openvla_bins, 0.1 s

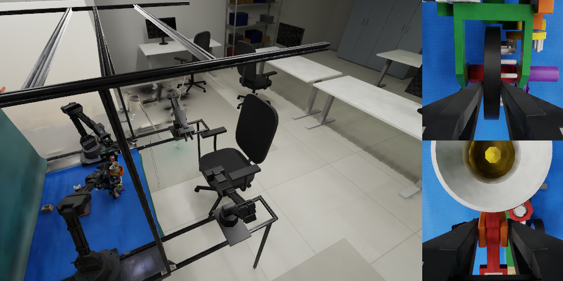R -679 154 1448, 10 90 43, -92 25 -29, 21. L -638 307 1333, -10 60 80, 92 -25 30, 14. Camera 1182, 0 -77 -63

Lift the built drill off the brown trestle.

128 128 128 128 128 128 0 128 128 128 128 128 128 0
